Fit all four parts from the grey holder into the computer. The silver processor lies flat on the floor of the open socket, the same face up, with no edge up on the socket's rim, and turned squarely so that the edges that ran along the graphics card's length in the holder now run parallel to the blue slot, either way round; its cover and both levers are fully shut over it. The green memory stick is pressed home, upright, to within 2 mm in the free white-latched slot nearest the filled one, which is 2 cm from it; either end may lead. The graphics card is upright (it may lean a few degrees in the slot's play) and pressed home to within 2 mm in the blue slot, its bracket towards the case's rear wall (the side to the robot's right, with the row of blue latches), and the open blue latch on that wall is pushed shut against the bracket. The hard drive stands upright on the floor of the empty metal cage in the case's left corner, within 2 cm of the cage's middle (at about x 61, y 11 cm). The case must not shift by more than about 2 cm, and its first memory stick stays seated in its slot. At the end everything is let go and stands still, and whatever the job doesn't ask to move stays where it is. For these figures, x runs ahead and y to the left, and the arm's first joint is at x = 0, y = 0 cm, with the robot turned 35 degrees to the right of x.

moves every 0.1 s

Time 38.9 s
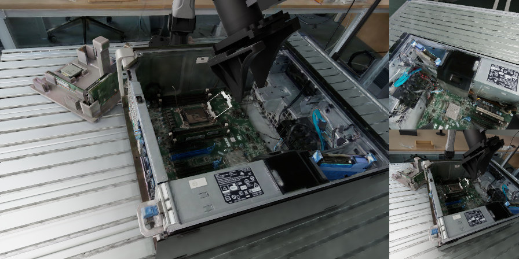C549 R533566332552568448424508435054

R467492496496514503500
R465492497496515503500
R468495499497513502500
R465494500497513502500
R463494501497514502500
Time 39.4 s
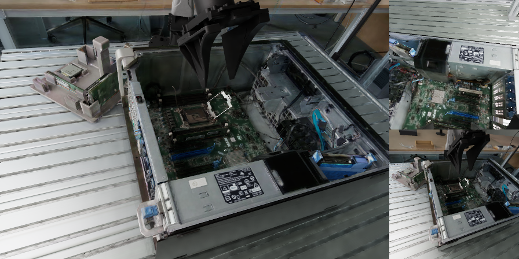C549 R519565336536572441412505453054

R463496502498513502500
R462496503498513502500
R461496502497513501500
R460497504498513501500
R473497499497508500500
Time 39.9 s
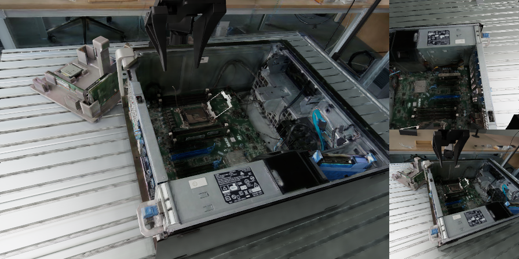C549 R502564342520576438404504473054

R473497499496508500500
R470498500496508500500
R463498503497510500500
R471495498495507500500
R471496498495507501500
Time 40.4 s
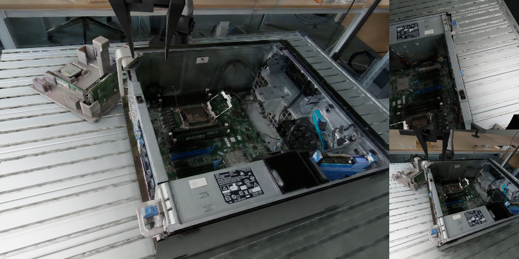C549 R488564347509578438401503489054

R470497500496507501500
R464498503497509501500
R471498499496507500500
R470498501496507501500
R470499502496507501500
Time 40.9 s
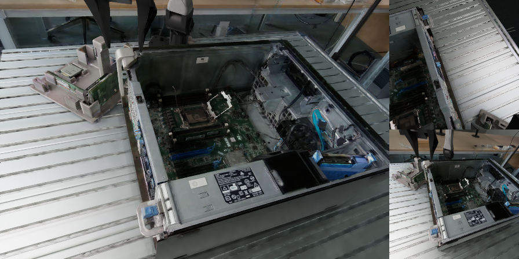C549 R477565352500579439400503504054

R463500506496508501500
R470499501496506501500
R470501503496505501500
R470502504496505502500
R465504508496506502500
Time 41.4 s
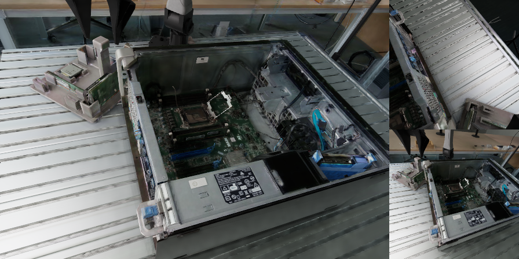C549 R464567359491581442402503519054

R472502504496504502500
R473502505496503502500
R472504507496502503500
R467508513496503503500
R472505507496501503500
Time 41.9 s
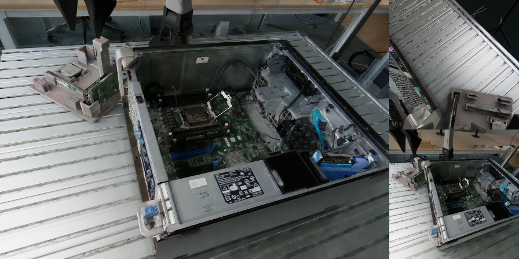C549 R453570369484584448406503533054

R473505507495499504500
R474506507495498504500
R470510513495499504500
R474506505494498504500
R475506504493496505500
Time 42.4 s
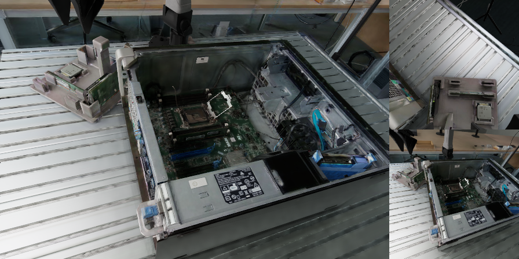C549 R445575381480587454410503543054

R474506504492495505500
R471510510492496505500
R472505503492496506500
R472507501492495507500
R470509501491494508500
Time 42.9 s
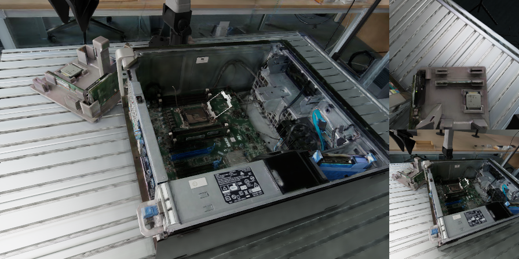C549 R440581391480588457412504548054

R467515506492495507500
R470510501492495508500
R471515495491494509500
R473524491491493509500
R473531492491493508500
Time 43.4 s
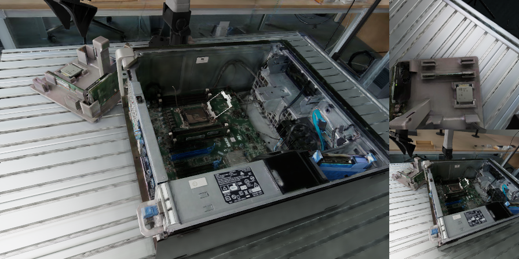C549 R436590399481589459414505551054

R473522490491494509500
R472518484490493510500
R474517479490492510500
R477520479491492509500
R479520481492493508500
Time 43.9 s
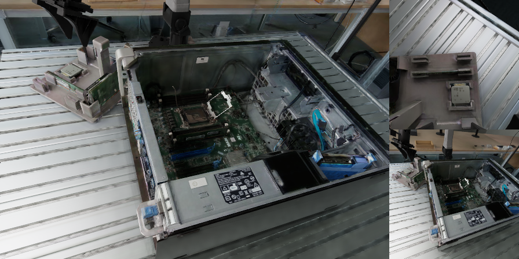C549 R435598401479589458414504552054

R479518481492493508500
R479516481492493507500
R480515482492493507500
R480515482493493507500
R481515483493493506500
